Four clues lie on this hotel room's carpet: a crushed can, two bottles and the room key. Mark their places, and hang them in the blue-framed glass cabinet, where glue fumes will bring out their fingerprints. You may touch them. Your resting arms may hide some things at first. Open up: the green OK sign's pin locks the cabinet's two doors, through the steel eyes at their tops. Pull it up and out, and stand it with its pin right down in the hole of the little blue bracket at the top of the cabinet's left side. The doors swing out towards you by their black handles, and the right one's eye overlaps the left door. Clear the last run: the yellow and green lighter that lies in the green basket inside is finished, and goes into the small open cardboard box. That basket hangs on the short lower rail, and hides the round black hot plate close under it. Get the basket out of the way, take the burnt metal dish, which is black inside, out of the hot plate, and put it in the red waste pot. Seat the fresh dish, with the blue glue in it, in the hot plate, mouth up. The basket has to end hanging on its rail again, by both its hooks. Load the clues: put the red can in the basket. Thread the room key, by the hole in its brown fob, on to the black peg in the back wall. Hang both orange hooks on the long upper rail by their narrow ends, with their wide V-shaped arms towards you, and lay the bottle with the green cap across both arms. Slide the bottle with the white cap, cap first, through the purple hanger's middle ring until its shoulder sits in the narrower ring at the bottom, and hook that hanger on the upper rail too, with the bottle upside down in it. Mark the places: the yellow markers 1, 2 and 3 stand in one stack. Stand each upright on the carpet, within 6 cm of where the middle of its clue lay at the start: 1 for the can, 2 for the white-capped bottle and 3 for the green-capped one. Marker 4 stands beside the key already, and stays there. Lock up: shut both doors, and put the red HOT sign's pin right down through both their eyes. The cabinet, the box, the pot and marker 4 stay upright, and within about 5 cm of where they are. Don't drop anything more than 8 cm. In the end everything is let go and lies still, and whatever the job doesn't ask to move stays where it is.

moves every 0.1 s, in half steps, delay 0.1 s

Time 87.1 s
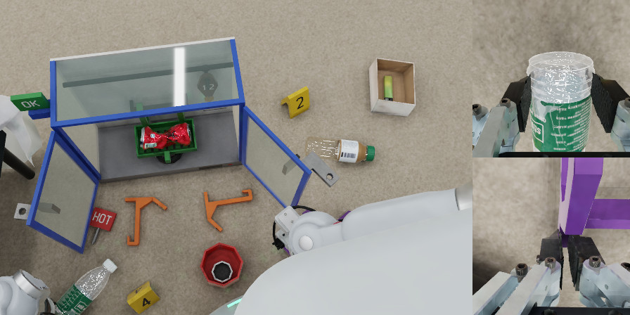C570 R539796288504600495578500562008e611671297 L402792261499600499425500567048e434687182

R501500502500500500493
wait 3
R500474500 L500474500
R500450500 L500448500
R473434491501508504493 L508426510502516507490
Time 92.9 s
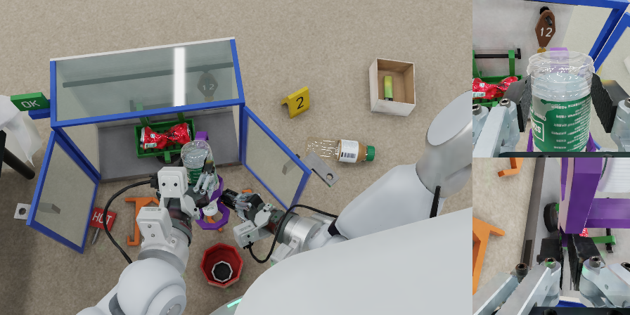C570 R488762325423539550487413547008e590659315 L482718332516543589598481492048e410675198

L502514492
L502516492
L502514494
L502514492
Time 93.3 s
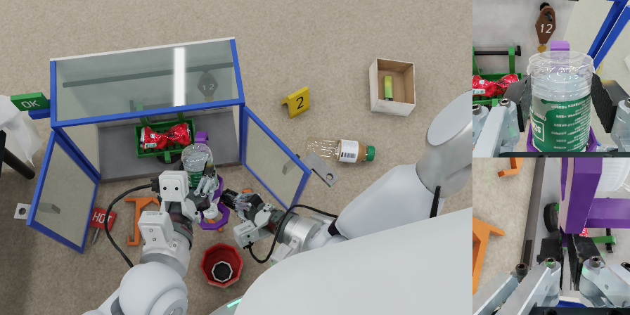C570 R488762325423539550487413547008e590659315 L482721331516543589598481492048e410675197

L502514492
L502516492
L502514494
L502514494
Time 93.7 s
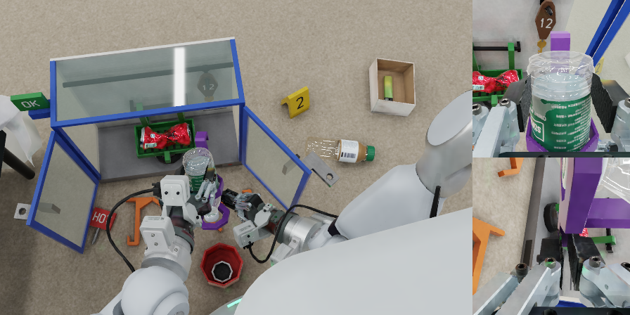C570 R488762325423539550487413547008e590659315 L482723329516543589598481492048e411675196

L502514492
L502514492
L502514492
L502514494
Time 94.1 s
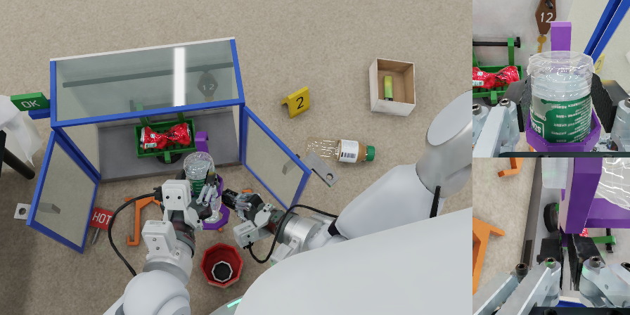C570 R488762325423539550487413547008e590659315 L482725328515543589598481492048e411675195

L502514492
L502514492
L502514492
L502514492
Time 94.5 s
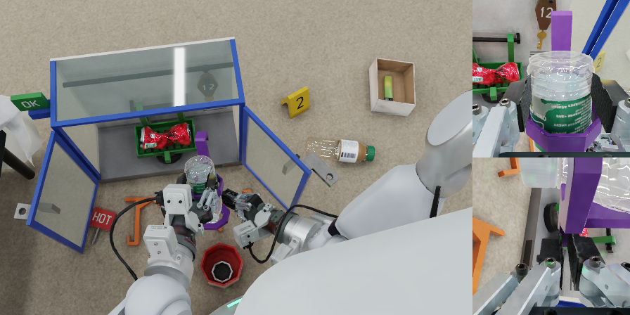C570 R488762325423539550487413547008e590659315 L483727327515543589598481492048e411675195

L502514492
L502514492
L502512494
L501508498
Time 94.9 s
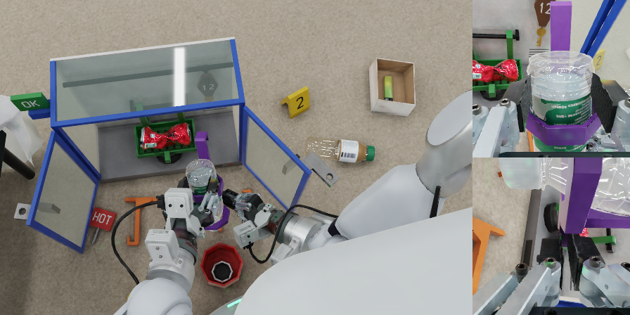C570 R488762325423539550487413547008e590659315 L483729326516543589598481492048e412676194

L499506498
L499504498
L499504498
L498504499
L498504499
L498504499
hold
L498502499498500501537
L500502500499500502537
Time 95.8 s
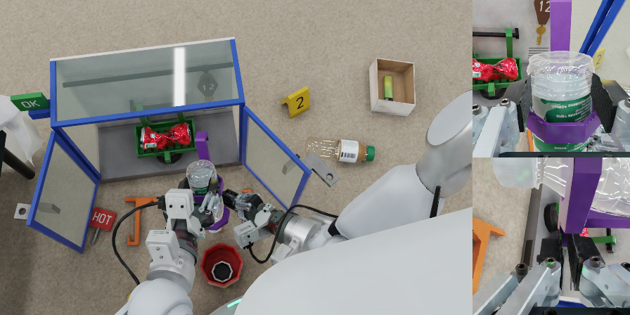C570 R488762325423539550486413547008e590659315 L483730326516544589598481492051e412676194

L500498500500498500532
L504494501500500500514
L507510496494502500500
L509526490487502501500
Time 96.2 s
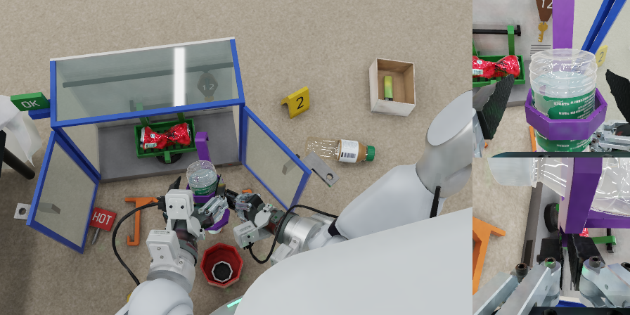C570 R488762325423539550486413547008e590659315 L483731325515546588598482492083e412676195

L509530490485502500500
L508526492487502501500
L503512497494500500460
L502502501498500501460
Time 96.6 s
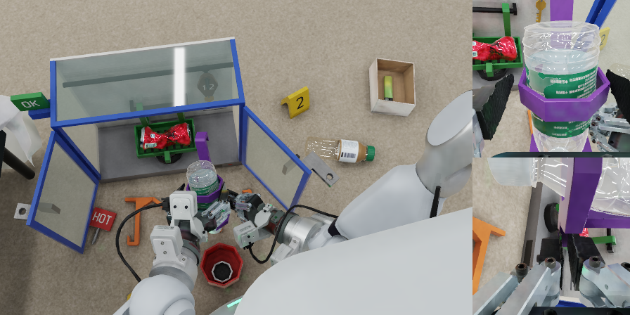C570 R488762325423539550487413547008e590659315 L485736323516553583598481493075e412677195

L502498501500500500460
L498500501500500500460
L498500501500498500460
L498500499500498500460
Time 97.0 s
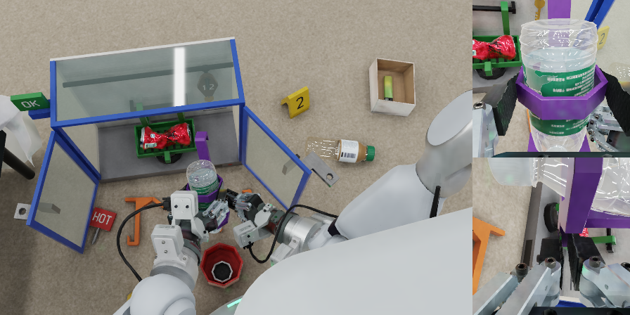C570 R488762325423539550487413547008e590659315 L485736323516553583598481493070e412677196

R500500500500500500519
R500500500500500500519
R500500500500500500516
R502502501501500498505
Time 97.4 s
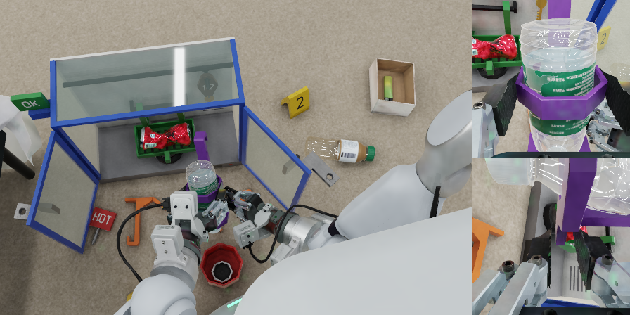C570 R488762325423539550487413547025e590658315 L485736323516553583598481493070e413677196

R520492489
R540482475
R541492469489506489500 L479500515505498503490
R530502471476512479500 L457500528511496505490
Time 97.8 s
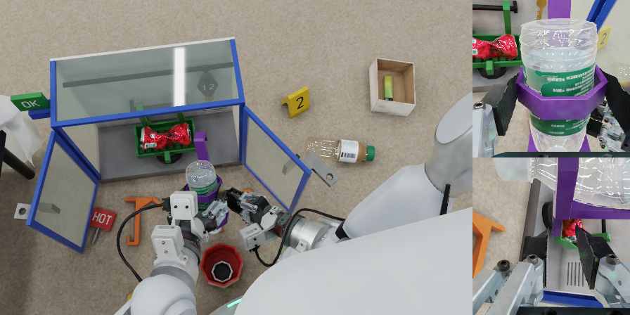C570 R494761322425543551484414549025e592656316 L484736324515552584598482494070e412677196

R497508481463520469500 L424504546518490509490
R477518492454526461500 L402504559522488512490
R457516497454526463500 L387508567523486514490
R460522502454526461500 L379508574527484515490e514516510
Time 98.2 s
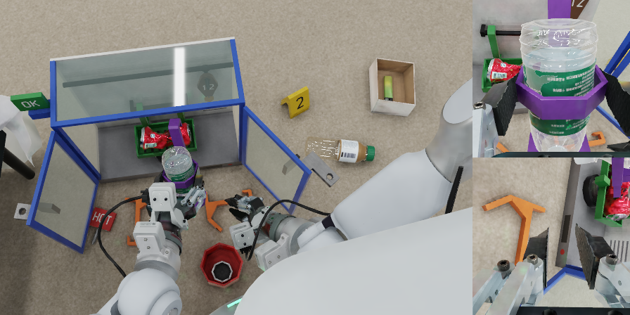C570 R493766319450575544475439576025e588650320 L466736335505540592599489499070e413677197

R475540516453526459527 L377510573527484515490e523526514
R482548537455528459527e393466521 L376512571526484513490
R496556553462526463520e386464516 L386510565524484512490
R499556558469522467505 L400508558520486511490
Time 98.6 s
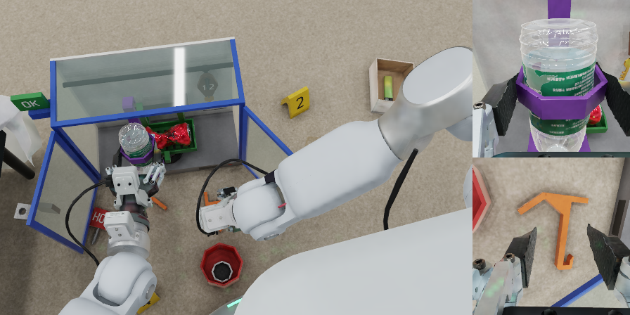C570 R490777320481596519479477595051e572645323 L443737349492521597600497509070e416681201

R512548549480516474500 L429508541514492510490
R508534539486512482500 L446504531511494507490
R509520521494506490500 L475502516505496503490
R505508514e482494499 L492500506
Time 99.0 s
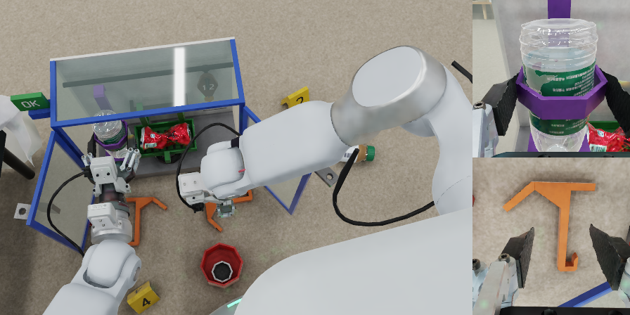C570 R491784327495600509485491598051e559643323 L433738355486513598599501514070e418684205

R506504500e492494500
hold
hold
hold
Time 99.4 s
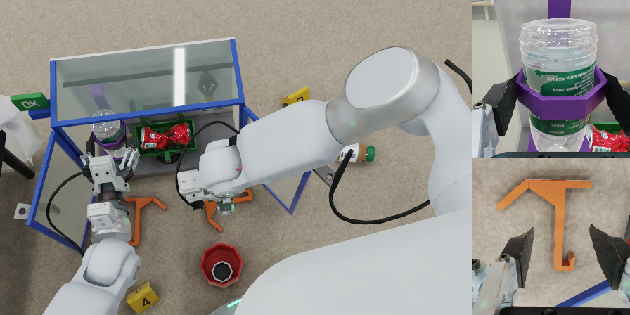C570 R492784327496600509485491598051e557643323 L433738355486513598599501514070e419685206

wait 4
L498500514
L497500526
L497498534
L495500534
L496500530500502500490
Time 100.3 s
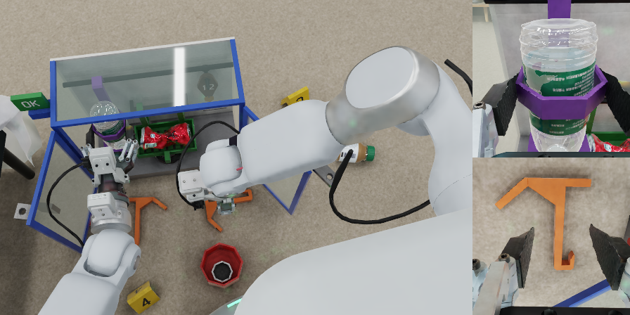C570 R492784327496600509485491598051e557643323 L432737361486513598599501514070e420686210

L497502526
L496510515
L498518506
L500522500
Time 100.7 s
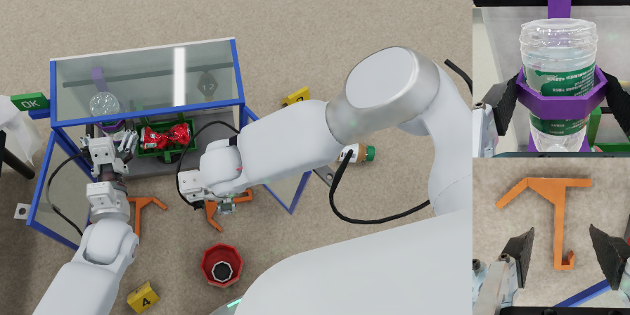C570 R492784327496600509485491598051e557643323 L431739364487512598599501513070e421687213

L501522498502500501490
L502518501
L500522500
L500512500
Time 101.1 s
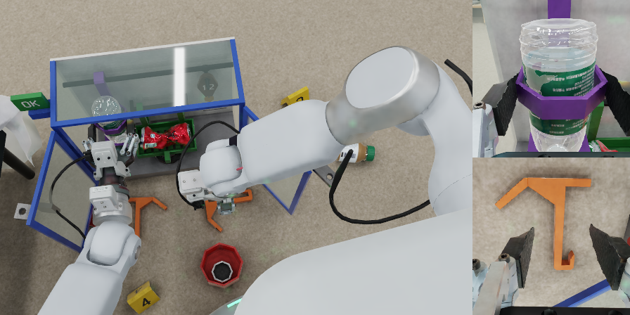C570 R492784327496600509485491598051e557643323 L431742364486511598599501514070e423688214

L500506500
hold
hold
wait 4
R501518502500500500476 L500500500500500500514
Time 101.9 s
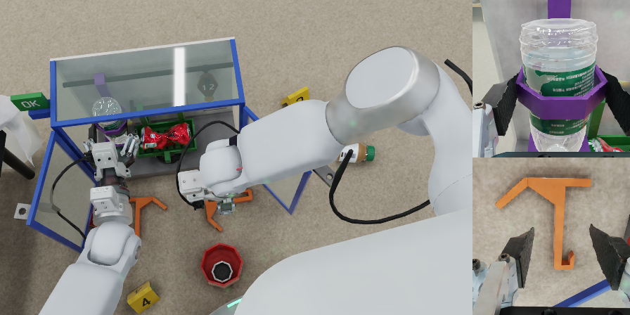C570 R492784327496600509485491598051e557644323 L431743364487511598599501513070e423688215

R503536503500500500476 L500498500500500500513
R506550500498500499482 L500500500500500500511
R507554498498500499495
R503544503 L501500480
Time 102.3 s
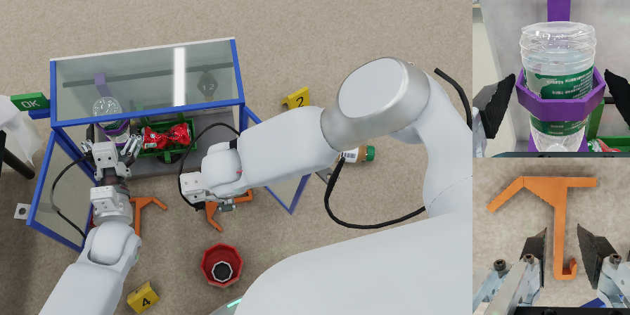C570 R492792328496600509485491598028e555647321 L432743365487511598599501513081e423688214

R502536501 L505500464
R500520500500500500472 L507502444
R501508496500500500472 L508500438
R499502496500500500481 L508500446
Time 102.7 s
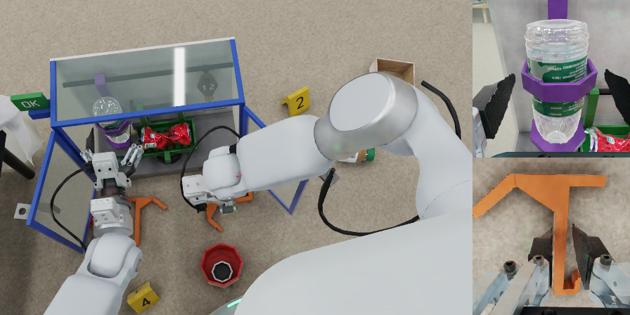C570 R493796329496600509485491598010e553651319 L433742356487511598599501513081e422687208

R499502496500500500490 L506500460e501496463
R499502496500500500490 L503500480e506500477
R499502496500500500490 L498502491
R499502496
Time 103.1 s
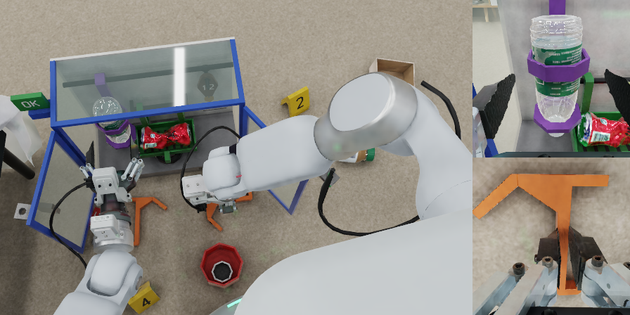C570 R493796329496600509485491598010e553651319 L433742351487511598599501513081e421686203

hold
L501504496
L501504496
hold
hold
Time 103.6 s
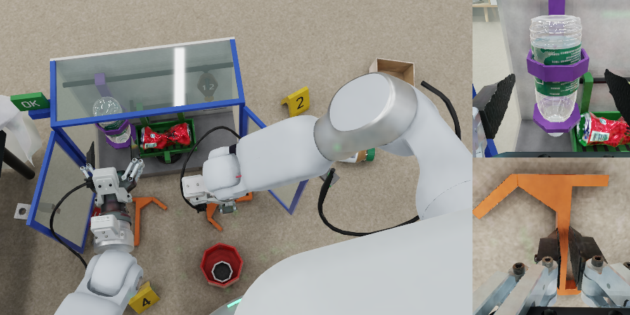C570 R493796329496600509485491598010e553650319 L433742351487511598599501513081e421686203

hold
R499476496 L507496487503502511475
R499452496 L514494477506504524475
R485418502499516510490 L528494458510504542481
R474402504499532518490 L533492445513504553494
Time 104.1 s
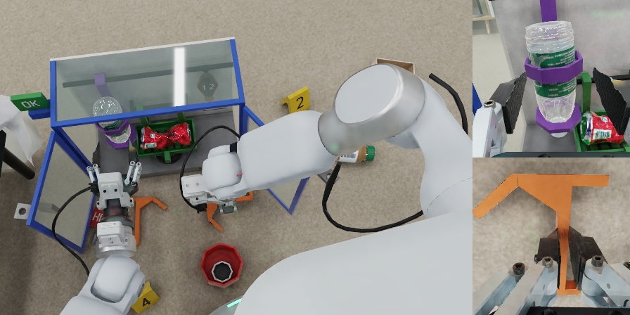C570 R492788328495599509490490599011e559647321 L436739347487504599598519512058e421686201

R461390498497548528490 L542496437511508559500
R450386493497558534490e590480513 L542496437510510563500
R448384493499562537490e581486505 L533498445510514565500
R448382493499560535490 L527504451508518562500e486486482
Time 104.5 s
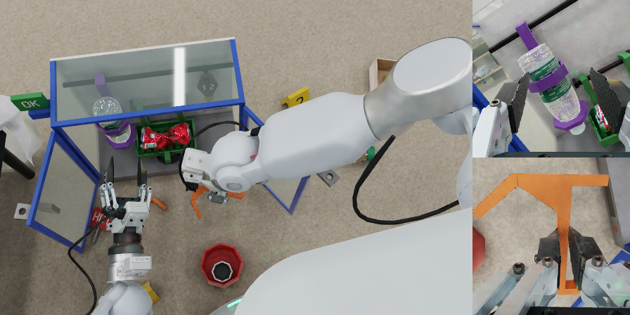C570 R485767329479597515532493595011e575643324 L445737335497490599580559508057e421684197

R455396492498552531490 L516508463505524561500e472476490
R457410489497546528490 L510512470501528560500
R470436490497534520490e519496499 L508510479503530561500
R479452494498524514490e508490502 L512510485505528561500
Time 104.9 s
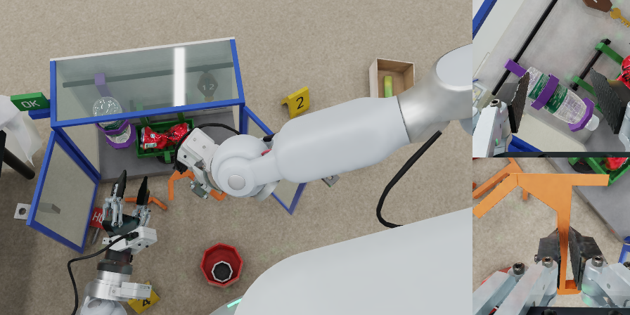C570 R477749328467592523562503578011e584644324 L449739328521491597548588497057e415679197

R489474501502510507490 L520510487510522563500
R496490499 L528508487515520562500
L539506485522516559500
L540504488528512559500
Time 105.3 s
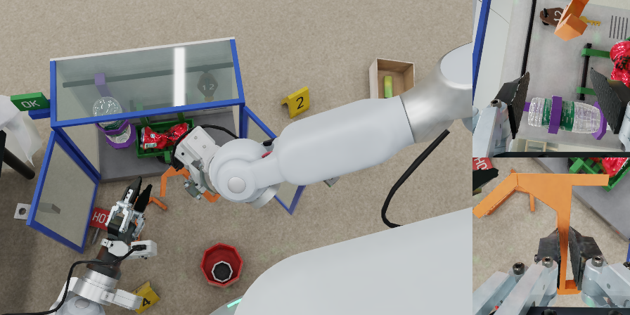C570 R476746328466591525565504575011e584643324 L455741325538495592503600504057e410676199

L540506488526510552500
Re495486505 L537504491523510545500
Re494484507 L524502494516508533500
L518500496511504521500
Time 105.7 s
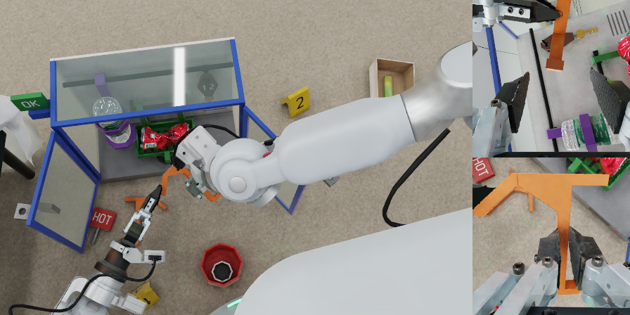C570 R476746329466591525566504575011e584642324 L462742323546494589471594521057e410676201

R497498497 L509500498506502510500
L504500499
hold
hold
